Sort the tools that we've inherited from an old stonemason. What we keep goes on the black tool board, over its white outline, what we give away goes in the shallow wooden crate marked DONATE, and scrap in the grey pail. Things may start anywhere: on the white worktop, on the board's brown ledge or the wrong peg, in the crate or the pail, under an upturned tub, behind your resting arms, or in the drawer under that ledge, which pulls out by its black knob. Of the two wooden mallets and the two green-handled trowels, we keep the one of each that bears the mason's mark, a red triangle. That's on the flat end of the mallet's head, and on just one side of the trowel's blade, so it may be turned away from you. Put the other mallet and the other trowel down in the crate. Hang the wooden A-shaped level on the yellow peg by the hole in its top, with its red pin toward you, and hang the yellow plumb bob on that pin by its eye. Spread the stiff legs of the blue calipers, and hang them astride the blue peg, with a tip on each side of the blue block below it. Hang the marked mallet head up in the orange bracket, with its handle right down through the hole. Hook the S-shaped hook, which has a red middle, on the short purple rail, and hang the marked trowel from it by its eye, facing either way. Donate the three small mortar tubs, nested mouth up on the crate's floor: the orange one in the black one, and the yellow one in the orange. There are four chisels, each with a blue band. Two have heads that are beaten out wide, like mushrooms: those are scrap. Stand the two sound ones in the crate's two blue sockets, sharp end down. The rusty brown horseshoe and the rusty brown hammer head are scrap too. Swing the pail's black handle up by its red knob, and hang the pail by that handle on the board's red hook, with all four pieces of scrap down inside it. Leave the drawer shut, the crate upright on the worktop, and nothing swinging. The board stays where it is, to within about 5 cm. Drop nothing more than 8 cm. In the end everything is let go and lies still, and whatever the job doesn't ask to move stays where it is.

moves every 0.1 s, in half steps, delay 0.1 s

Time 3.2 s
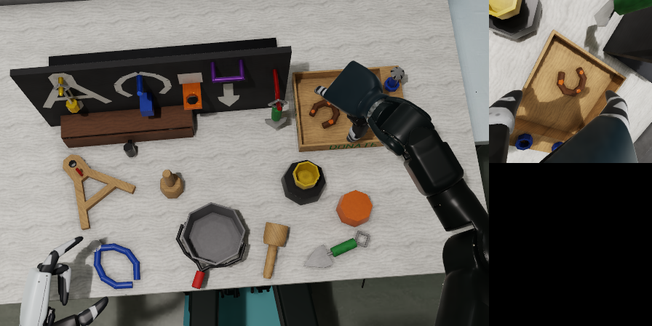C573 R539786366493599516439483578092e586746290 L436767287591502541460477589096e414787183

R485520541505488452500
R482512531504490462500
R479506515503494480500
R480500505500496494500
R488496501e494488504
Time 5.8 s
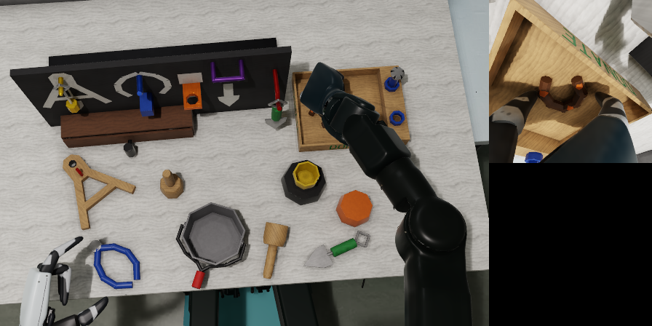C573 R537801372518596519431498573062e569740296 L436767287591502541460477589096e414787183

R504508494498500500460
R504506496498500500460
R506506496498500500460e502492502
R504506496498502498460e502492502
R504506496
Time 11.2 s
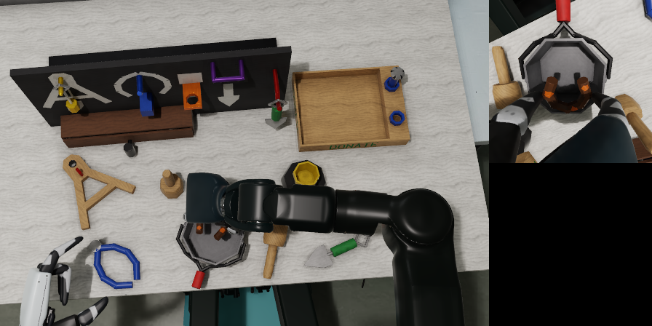C573 R483785310500600497404501529058e561730298 L436767287591502541460477589096e414787183

R508544497504480504490
R508530501502490502490
R508516501
R504508500498500500514
R502504502500500500509
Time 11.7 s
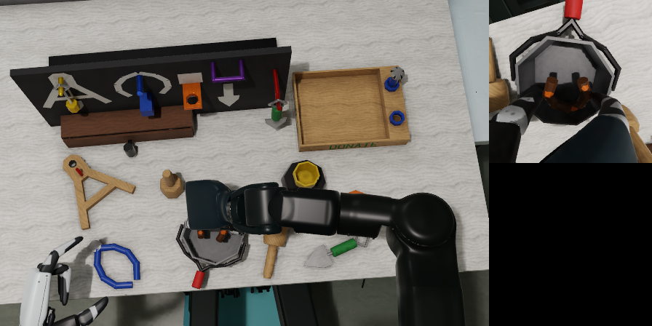C573 R483791310497600500402497517058e563734297 L436767287591502541460477589096e414787183

R502504502500502498516
R500504504500502498510
R500502502500500500507e496486502
Re498486502
hold
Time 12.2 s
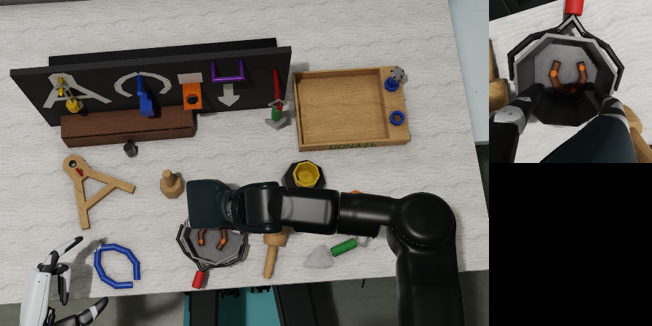C573 R484792310498600500402498517065e563734297 L436767287591502541460477589096e414787183

R498496502
hold
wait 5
R500488500
R500476500
R500456502
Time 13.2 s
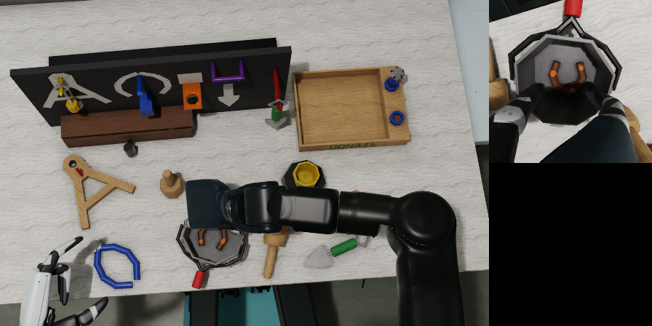C573 R483790310497600499402497518065e564731297 L436767287591502541460477589096e414787183

R500442506
R526446502516506503500
R554458497530512506500
R593488484538516506500
R620516477540520508500
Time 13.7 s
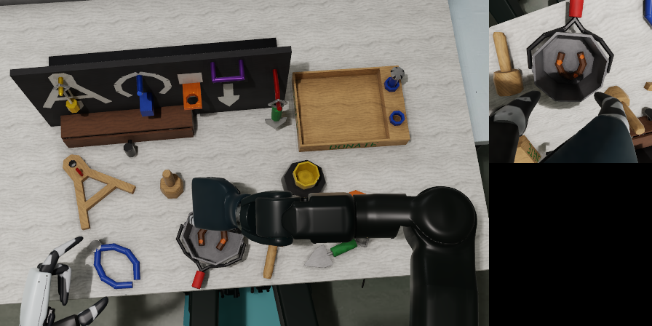C573 R490779310493598518404489524065e572728296 L436767287591502541460477589096e414787183

R618538469532518506500
R606546471524518505500e591584460
R575540483520514505500e567594460
R555546481512512505500
R535536486504510502500
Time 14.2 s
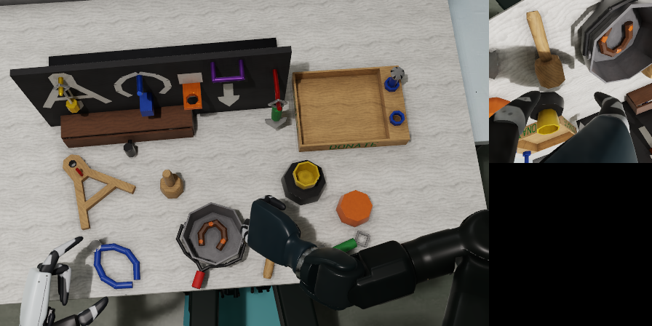C573 R509784308491589544408476530065e589738291 L436767287591502541460477589096e414787183

R517522489e513530487
R506508496
hold
hold
hold
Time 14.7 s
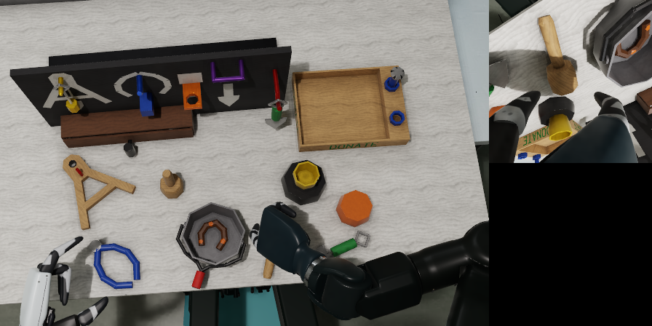C573 R512787306492589544409475533065e592744288 L436767287591502541460477589096e414787183

hold
hold
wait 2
R500518504
R499536508
R499546508
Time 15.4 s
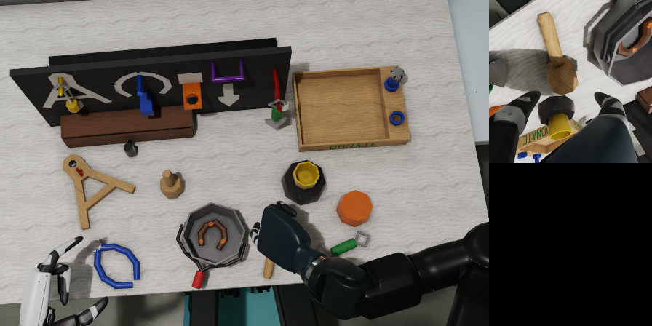C573 R512789308492589546409474533065e593747287 L436767287591502541460477589096e414787183

R500548504e506566472
R498542504e504572466
R498546498
R501538492494500500489
R499518492498498500489e499540478
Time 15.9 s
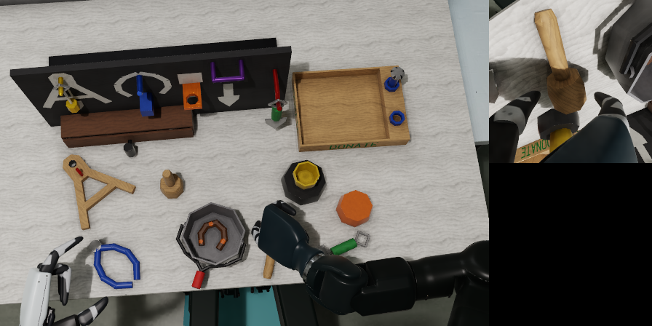C573 R513798309493589545409476534065e594757282 L436767287591502541460477589096e414787183

R498508494500498500481e500542476
R499514490496502502486
R499514490496502500460
R498506496498500500460
R498502498498500500461e499516490
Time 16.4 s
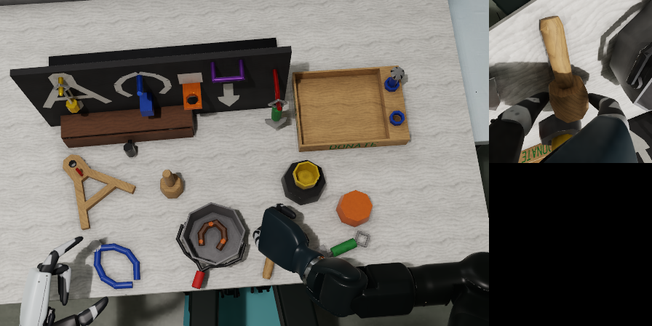C573 R513799308493589545409476533044e594762279 L436767287591502541460477589096e414787183

R498502498500500500461e499516490
R496504496498500502461
R498502498
hold
hold
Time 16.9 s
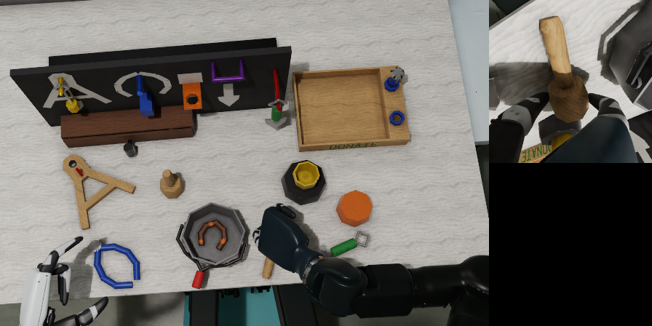C573 R513799309493589545409476533044e594763278 L436767287591502541460477589096e414787183

hold
R498478502506498500490
R496454506514496499490
R491422523536488498490
R483396543558482498490
R481400555566480496490e503478510
R476412559566478496490e508484504
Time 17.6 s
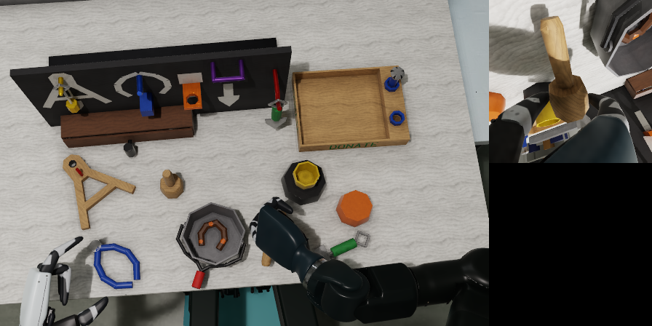C573 R509782315488569571406470513044e594760281 L436767287591502541460477589096e414787183

R478430563562480496490
R482438569564482496490
R486450569565482494490
R488458567563484494490
R490464560558486496490
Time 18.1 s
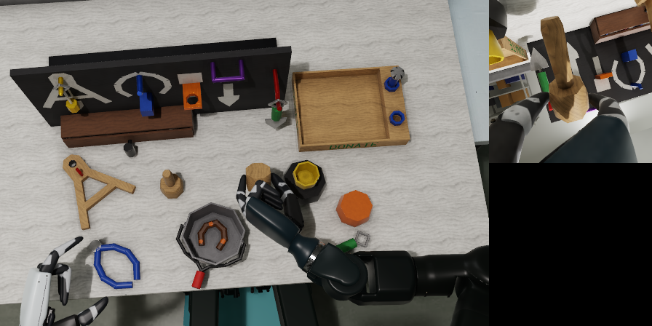C573 R503768328474526593405473482044e595758281 L436767287591502541460477589096e414787183

R491468552554486497490
R494476538542490497490e493522492
R496484528532492496490e493526490
R497492512514496501490
R500500504
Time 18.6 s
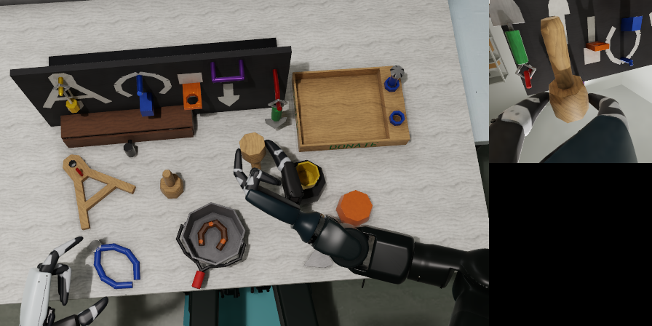C573 R502762338465491593408488464044e594760280 L436767287591502541460477589096e414787183

R498496500
R498494500
R498494500
R498492500
R500494500
R500496500
hold
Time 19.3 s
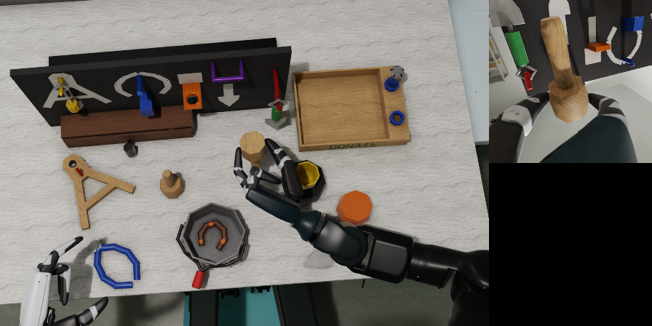C573 R501761338465491593408487464044e595760279 L436767287591502541460477589096e414787183

hold
R528496502492504501490
R554492503480510503490
R595488516466518504490
R623486526458522503490e582464465
R635486545454526503490e580452467
R633494554450526505490
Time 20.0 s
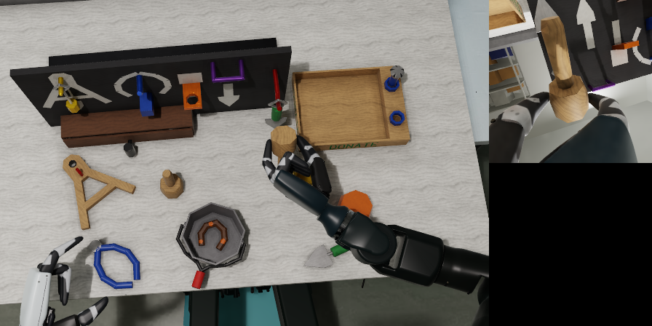C573 R520759342476520595406471482044e605754277 L436767287591502541460477589096e414787183

R620508572446528503490
R609504589448530503490
R580518603446530505490
R553532608445530507490
R513548605447528507490
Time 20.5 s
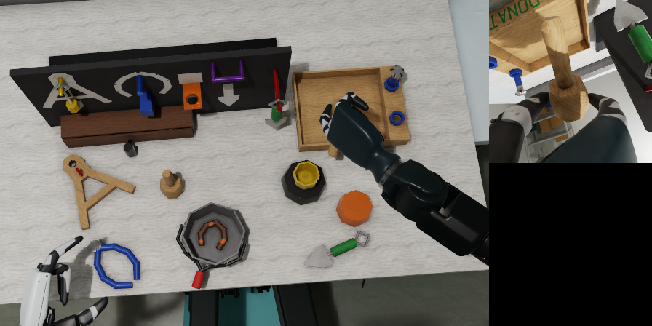C573 R545769362496567574408468523044e607742279 L436767287591502541460477589096e414787183

R478560597451522507490e389464579
R451560575459516507490e381468573
R444550561470512504490
R445532545480506503490
R450530529484504503490
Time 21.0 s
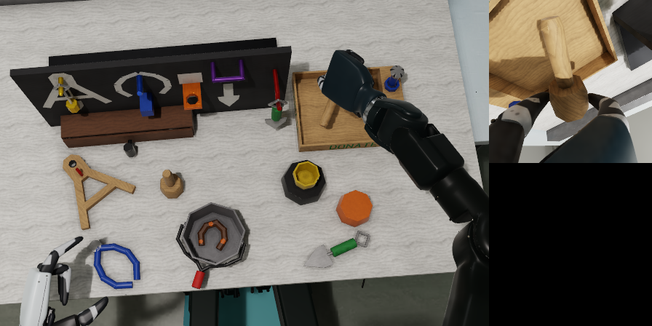C573 R541785379502587549416475547044e587738292 L436767287591502541460477589096e414787183

R463518512492502501490
R478504505
R488498499e492488503
Re498488502
R504496502
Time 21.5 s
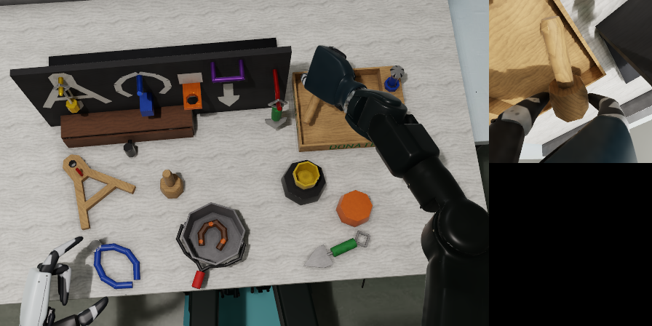C573 R536788380501589545416477549044e578737295 L436767287591502541460477589096e414787183

R504494502
hold
hold
hold
hold
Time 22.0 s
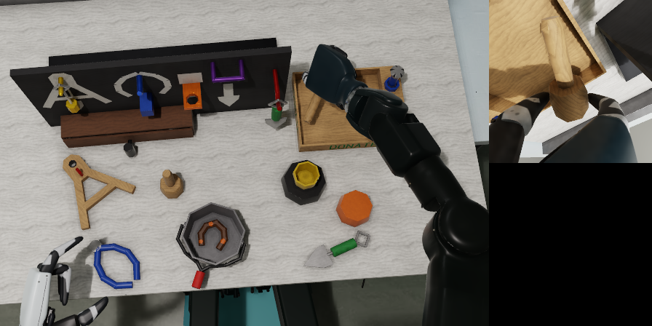C573 R536787380501589545416477549044e578736295 L436767287591502541460477589096e414787183

hold
hold
hold
R498512500500498502490
R498526498500496502490
R502538498500496500490
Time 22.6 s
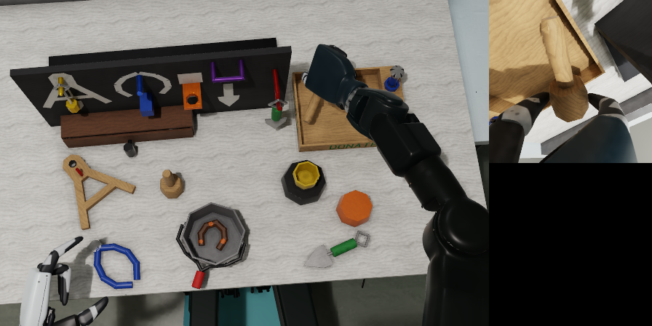C573 R536787381499589546416475548044e578737295 L436767287591502541460477589096e414787183

R502546494
R500546494500496500490e492510499
R498544494e492508499
R502528496
R498510500
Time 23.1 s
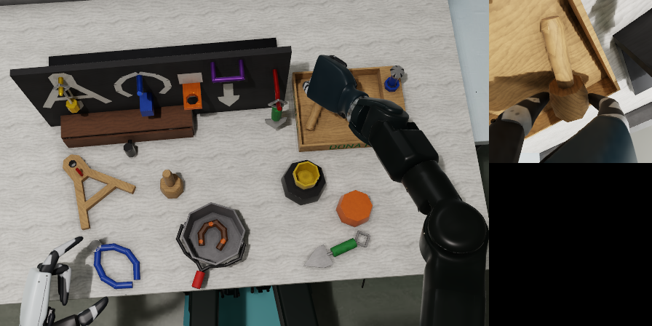C573 R537796380499589546414475545044e576739295 L436767287591502541460477589096e414787183

R496504500500498500514
R496502500500500500512
R496500502500500500523
R496498502500500500516
R496500500500500500509
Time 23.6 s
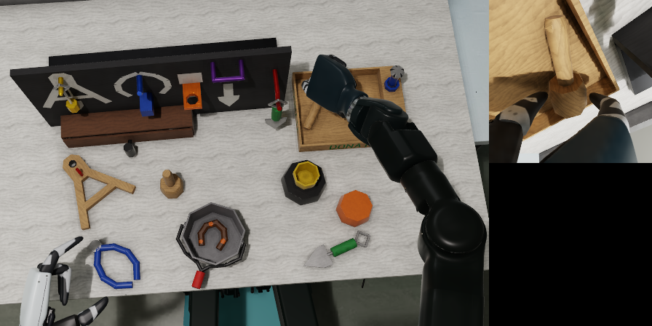C573 R537796381498588547414475545053e576739295 L436767287591502541460477589096e414787183

R496502500
R496504498e496492504
R496504498e496492502
hold
hold
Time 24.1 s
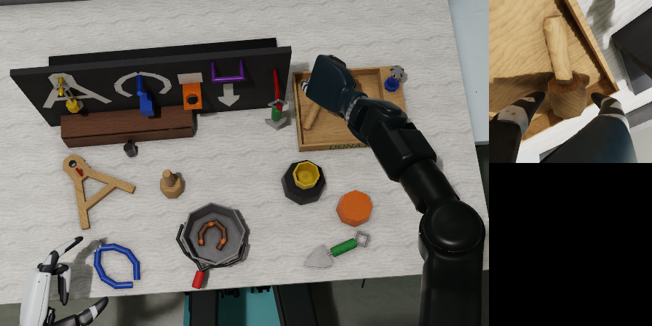C573 R537796381499588547414475545056e575738295 L436767287591502541460477589096e414787183

hold
hold
hold
hold
hold
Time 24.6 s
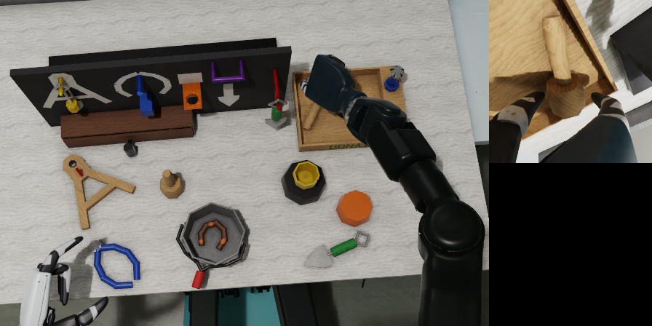C573 R536796380498588547414475545056e575738295 L436767287591502541460477589096e413787183

hold
R500490498 L509504523494506508500
R502478496 L517508545487512517500
R502464494 L529502580484520525480
R510452495504504500500 L536496600484522529480
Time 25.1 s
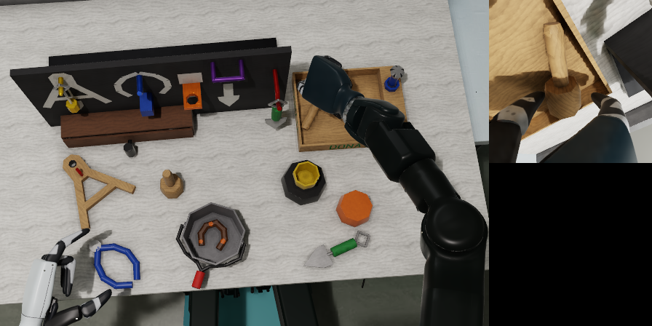C573 R535794379498589546414475544056e577736295 L439770294593513534468482593087e409785193

R508448495504504502500 L541496617484522531473
R508452493e530456498 L544496623486522529483
R512470499e516464501 L549504619486522527482
R512480505 L551512613486522527489
R508490504 L550522593487518523495
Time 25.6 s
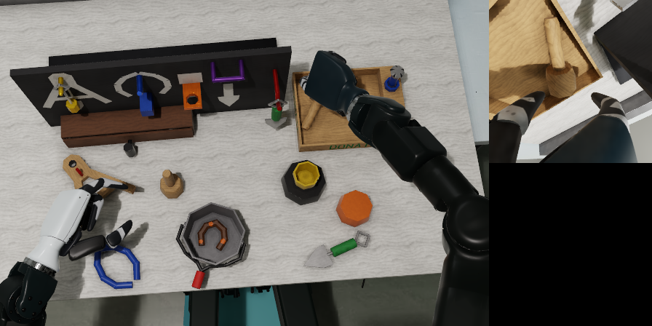C573 R535786378498588547415473545057e582730295 L449775320591539513489493599048e402779224

R504498500 L547526575489514519500
L543526551491512513500
L536524534493510510500
Re498488502 L519512519498506504500
Re498488502 L510502507
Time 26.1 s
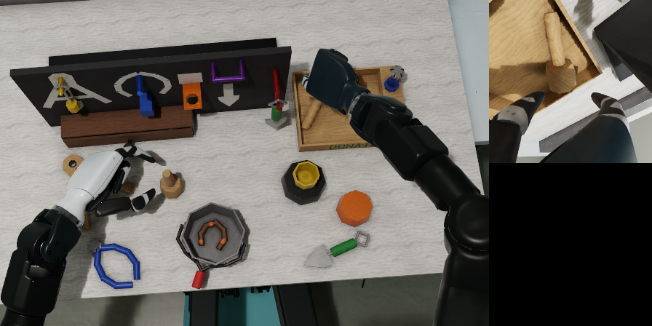C573 R536786378497588547415473546057e582729295 L456781331587550503497499600048e404775241

R500496502
R498494502
hold
hold
hold
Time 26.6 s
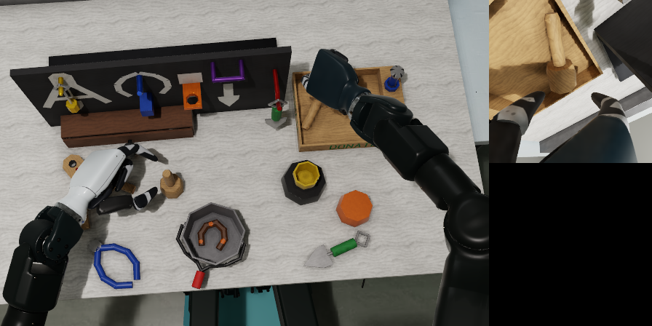C573 R536785378498588548415473545057e582728295 L457781332587550503497499600048e405775243

hold
hold
hold
L510518501
L518534501
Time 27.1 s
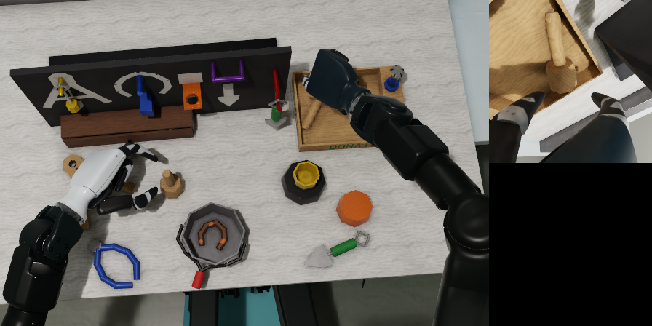C573 R536785378498588548415473545057e582728295 L457782332587550502498499600048e405775243

L522540499
L520540497
L518536497
L516534499
L512522499498500500486
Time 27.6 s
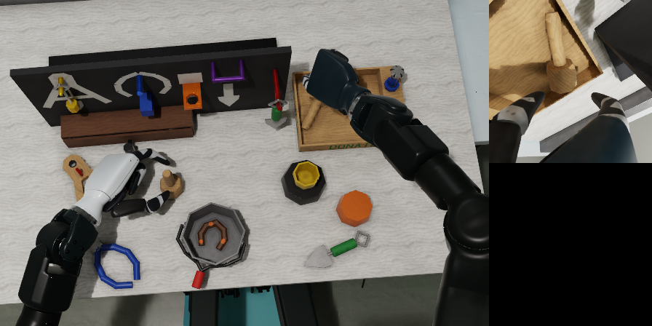C573 R536785378498588548415473545057e582728295 L462789332587550502498499600048e409779242

L508512499498498500486
L504506498500498500480
L504504498500498500487
L502504498500500500477
L500502500500500500483
